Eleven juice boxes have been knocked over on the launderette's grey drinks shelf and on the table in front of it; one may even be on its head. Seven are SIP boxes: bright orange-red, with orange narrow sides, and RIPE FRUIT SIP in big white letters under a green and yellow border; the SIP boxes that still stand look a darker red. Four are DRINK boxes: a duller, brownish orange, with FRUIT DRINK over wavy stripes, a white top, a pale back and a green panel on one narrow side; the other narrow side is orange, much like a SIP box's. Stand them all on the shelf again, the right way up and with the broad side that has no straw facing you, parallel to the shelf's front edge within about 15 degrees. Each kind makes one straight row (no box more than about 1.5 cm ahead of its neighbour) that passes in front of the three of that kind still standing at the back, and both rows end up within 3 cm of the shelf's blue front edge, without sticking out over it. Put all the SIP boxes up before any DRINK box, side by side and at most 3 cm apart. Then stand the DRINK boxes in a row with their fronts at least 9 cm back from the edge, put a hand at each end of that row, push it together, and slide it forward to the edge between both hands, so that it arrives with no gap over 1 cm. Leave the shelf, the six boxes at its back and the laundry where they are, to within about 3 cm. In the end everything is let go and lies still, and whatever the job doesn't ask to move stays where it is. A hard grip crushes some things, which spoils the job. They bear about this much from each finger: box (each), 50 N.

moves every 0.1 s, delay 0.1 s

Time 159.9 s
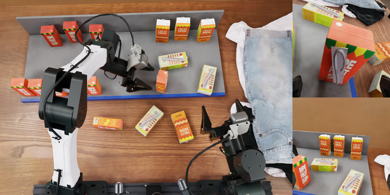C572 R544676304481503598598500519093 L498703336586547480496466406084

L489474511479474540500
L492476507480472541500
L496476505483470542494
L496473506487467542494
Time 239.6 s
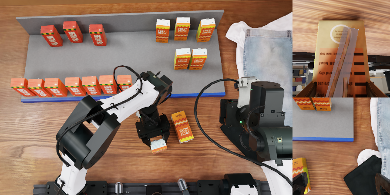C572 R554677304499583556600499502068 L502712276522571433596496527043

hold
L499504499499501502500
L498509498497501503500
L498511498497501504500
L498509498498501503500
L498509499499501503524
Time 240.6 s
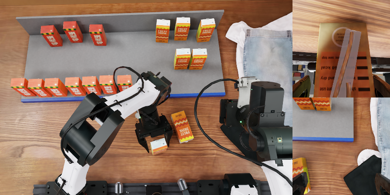C572 R554677304499583556600499502068 L501714275521568430596500529066

L498504500501502502500
L499499505503502501520
L499494510505501499520
L498485513505502498510
L499477515506503498500
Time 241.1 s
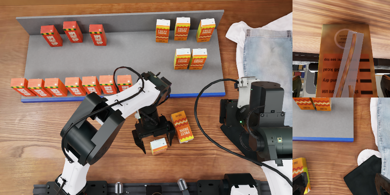C572 R554677304499583556600499502068 L500714275520568429596502528086

L497472519509505495500
L495470521511507492500
L494471519520515484500
L495473518529523477500
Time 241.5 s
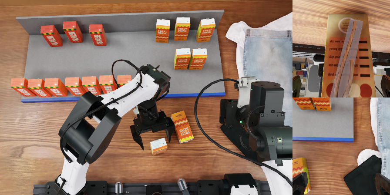C572 R554677304499583556600499502068 L499707279519570431597498524086

L496475515536529474500
L494480510537532475500
L491484506537533478500
L492485503538534480500
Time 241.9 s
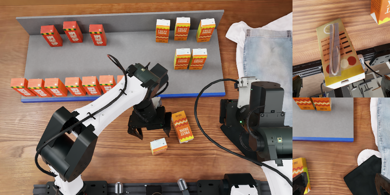C572 R554677304499583556600499502068 L499701284526584453594467493086

L491484501539535482494
L491484500539535483494
L490487497540535485489
L490490494541535486489
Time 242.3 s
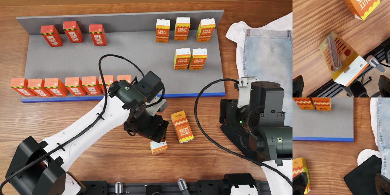C572 R554677304499583556600499502068 L498697284535591478577459451077

L490492491541535488489
L491494491542534489489
L492496490542532490491
L492496489541529491500
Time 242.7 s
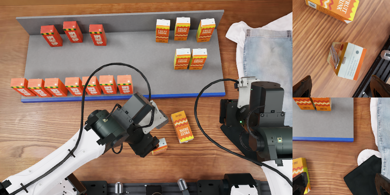C572 R554677304499583556600499502068 L496695279549587505546479413060

L492495488532522493500
L493495487524516494500
L496496493516510497500
L498496498510506499500
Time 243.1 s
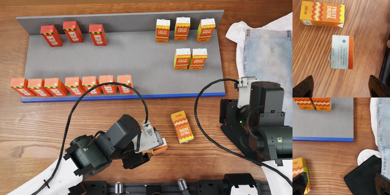C572 R554677304499583556600499502068 L494694275556581514531495405060

L500496502507503499500
L501496502506503499500
L501496502506502499500
L501496502505502499500
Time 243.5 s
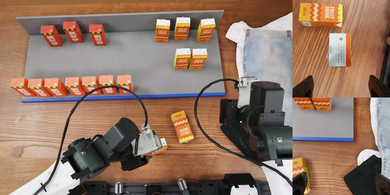C572 R554677304499583556600499502068 L494694275557581515529497404060

L500496501504501499500
L500498501
hold
hold
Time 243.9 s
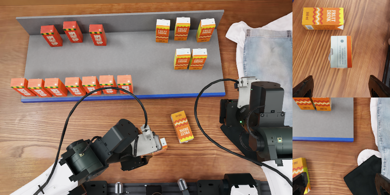C572 R554677304499583556600499502068 L494693275557580517528500404060

hold
hold
L501504500499500501500
L501508500
L506517502498499502500
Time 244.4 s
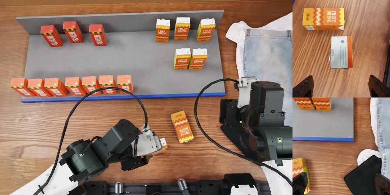C572 R554677304499583556600499502068 L495694276558579518528501404060

L511526504498498503500
L514531505498498503500
L513533505497497502500
L511528504497497502500
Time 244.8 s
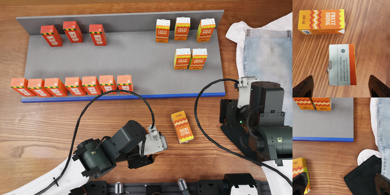C572 R554677304499583556600499502068 L501702278558579518527502404060

L509524502497498502500
L507517502498498501500
L504513502498498501500
L501509500497498501494
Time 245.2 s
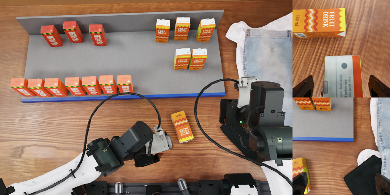C572 R554677304499583556600499502068 L503706278558579519527503404060

L500506500497498501494
L499505499497498501489
L499504500497498501489
L499504500497498501489
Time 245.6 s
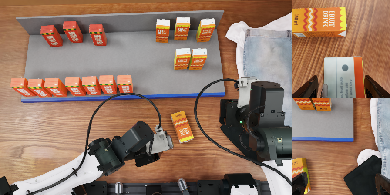C572 R554677304499583556600499502068 L503707278558579518527503404044

L499504499497498501489
L500503500498498500489
L500501500499499500489
L500501500499499500489
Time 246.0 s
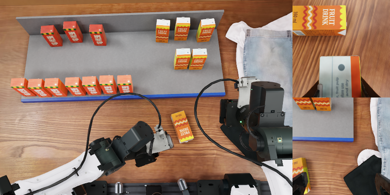C572 R554677304499583556600499502068 L503708278558580518529501404032

L500501500500500500489
L500501500500500500489
L500501500500500500494
L499501500500500500494
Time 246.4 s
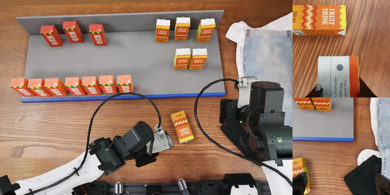C572 R554677304499583556600499502068 L503708278558580518529500404029

L499501500500500500494
L499501500500500500504
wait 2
L501493502501500499500
L503486503502500498500
L504477502502501498500
L504468503502501498500
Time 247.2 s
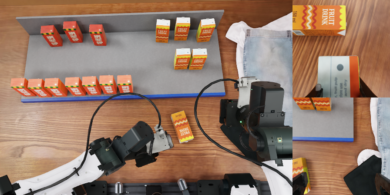C572 R554677304499583556600499502068 L503708278557581517529500404029

L507455510504502497500
L512443519506503495500
L519439543508505494500
L520443562508507494500
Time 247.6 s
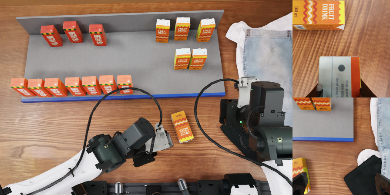C572 R554677304499583556600499502068 L502700281553583516529500404029

L520457577506510496500
L518468580505515497500
L520471582506518495500
L521471583507521492500
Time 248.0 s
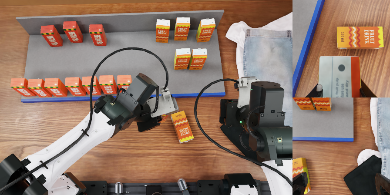C572 R554677304499583556600499502068 L505694308550585514525501403029

L521472583508522490500
L519474584508522489500
L517479578507520489500
L516482574507517489500
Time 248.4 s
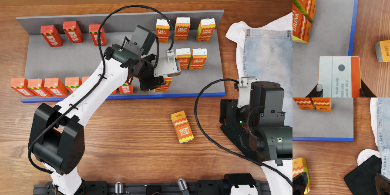C572 R554677304499583556600499502068 L509694336553584506511500401029

L514490557506512490500
L512498544505508491500
L509502522503505492500
L508503511502504493500
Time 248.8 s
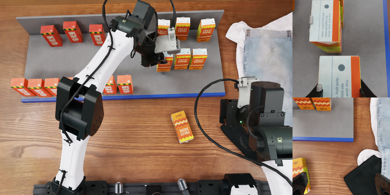C572 R554677304499583556600499502068 L511700352556583503504500400029

L507498506502503493500
L505498503501503494500
L504498501500503494500
L503497500500503495500
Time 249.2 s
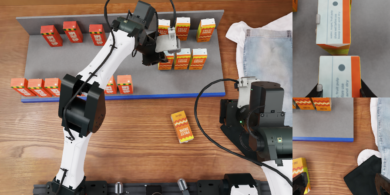C572 R554677304499583556600499502068 L512702353557582504503503400029

L503494500500502495500
L503493500500502495500
L503492500500502495500
L503491501500502495500
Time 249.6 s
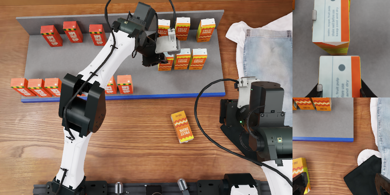C572 R554677304499583556600499502068 L512702353558582503503502400029

L503492501501502495500
L503493502501501496500
L502494501
L502496500
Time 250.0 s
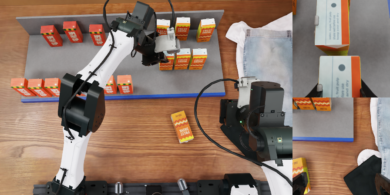C572 R554677304499583556600499502068 L512701353561579503502502400029

L501496501
L500497501
L500497501
L500497501
L500497501
L500497501
L500497501
L500497501
L500498501
L500498501
L500498501
L500498501
L500498501
L500498501
L500498500
L500503500500500501500
L500508500498500501500
L499509500
L500511500
L500511500498500501521
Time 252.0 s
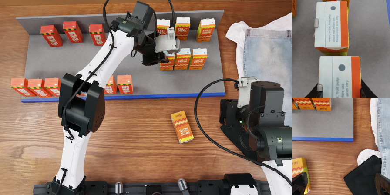C572 R554677304499583556600499502068 L512701353561579503502502400029

L500511499498500501521
L499511499498500502512
L499511499497500502500
L499511499497500502500
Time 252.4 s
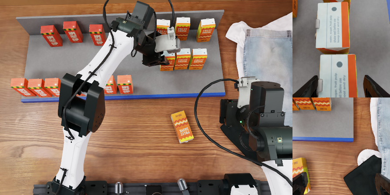C572 R554677304499583556600499502068 L513700354561579503502503400049

L499512498497500502500
R509500495500504500500 L496504500499500501520
R517500491500508500500 L493494503501500500520
R537500480500519499500 L489488502501500501509
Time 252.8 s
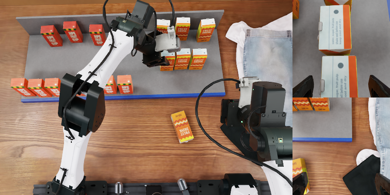C572 R557676303502582557600499498068 L512700354561579503502503400068

R552503471499527499500 L486482502
R562504465499535500500 L483471500503500502500
R564504463499538500500 L480460498505500503500
R563505462498539500500 L486450487509505507508
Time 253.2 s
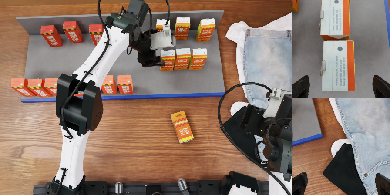C572 R581675291528581551589498454068 L506696352558581499502498400070

R562506461498538501500 L492440478513510511508
R561505462498536501500 L505444463518520516500
R560504464499534501500 L517454450521528520500
R548504475499525501500 L526471438520535523500
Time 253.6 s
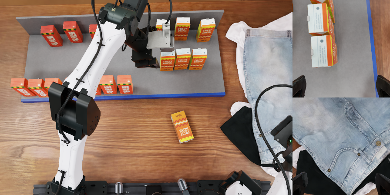C572 R602676278547582533560498420068 L508683338545589497481506402076

R535501483500517500500 L524482437519537524500
R518497493500508499500 L519490442519538523500
R509494498501503498500 L515495445519539522500
R504494501 L512505446519540522500
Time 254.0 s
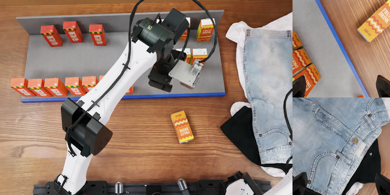C572 R608678275548583527552498415068 L518681316524597496441512420076

R504494501 L509516446518540523500
R504494502 L506532453517539523500
R504494501 L505543462518538522500
R503494501 L502552469515531519500
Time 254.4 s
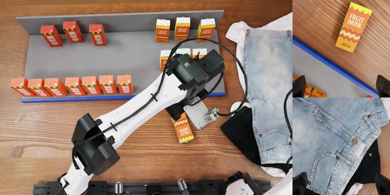C572 R608678275549583527552498414068 L523692300506600503414507449076

R503495501 L501555473513526515500
R502495501 L499542481509517510500
R501497501 L497531486506510507500
L496517494504505504500
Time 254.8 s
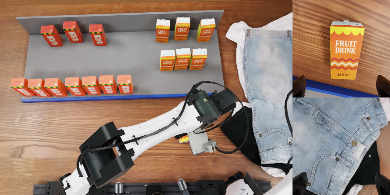C572 R609677275550582528552498414068 L526707291500599510405503469076

L493511497503503504500
L493507498503502504500
L493505498503502504500
L494505498503502504500
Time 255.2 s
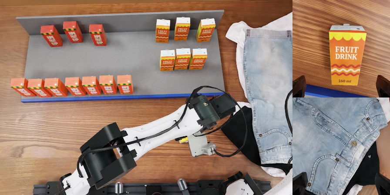C572 R609677275550582528551498414068 L526709291500599511405503470076

L494505497503502504500
L495503498502501503500
L497501499
hold
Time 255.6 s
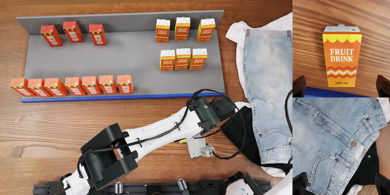C572 R609677275550582528551498414068 L525710291497599512404500471076

hold
hold
hold
hold
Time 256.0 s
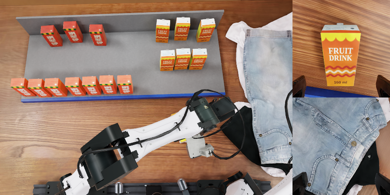C572 R609677275550582528551498414068 L524710291496599513404500471076

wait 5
L499503500
L498507500500500501500
L498518502
L499529505
L498535504
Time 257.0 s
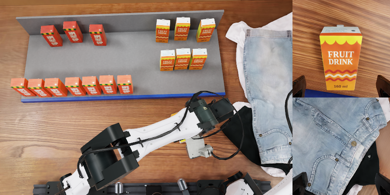C572 R609677275550582528551498414068 L525715291499599514404503471076

L496537504
L495533503498500503500
L495529503498500503500
L495520503499500503494
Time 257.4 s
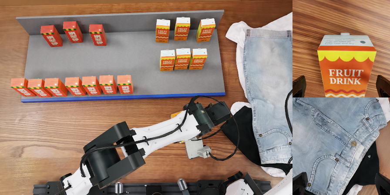C572 R609677275550582528551498414068 L525721291499599515404504472075

L495516503499500503494
L495514503499500503489
L495513503498500503489
L495513503498499503489
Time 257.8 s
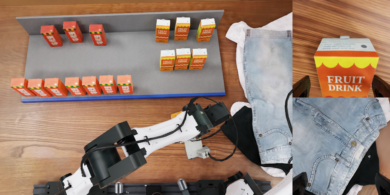C572 R609677275550582528551498414068 L525722291499599515404503473060

L495512503498499503489
L497510502499499503489
L498505502500500502489
L499501503500499500489
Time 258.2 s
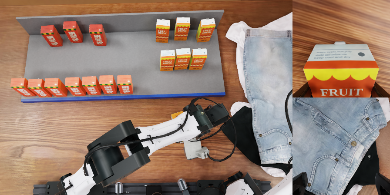C572 R609677275550582528551498414068 L524725291497599513404501473048

L500500503500499500489
L500500502500500500494
L500500502500500500494
L500500502500500500494
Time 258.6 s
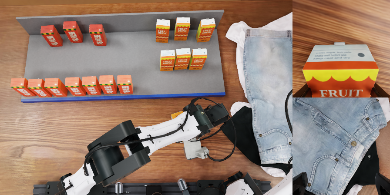C572 R609677275550582528551498414068 L524725291497599513404501473048

L500500502500499500504
hold
hold
hold
hold
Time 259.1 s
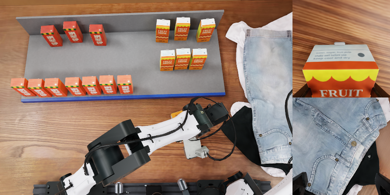C572 R609677275550582528551498414068 L524725292497599513404500472048

hold
L503493501501500499500
L506487502501500497500
L505479503502499497500
L504471502503498497500
L506452505508491494500
L508435510514483490500
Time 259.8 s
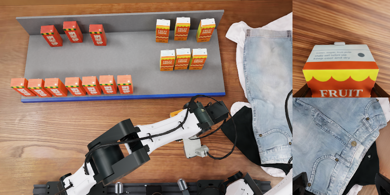C572 R609677275550582528551498414068 L523723292493599512405497470048

L514425519521474482500
L520422526527467475500
L522431529528463471500
L522442530527462470500
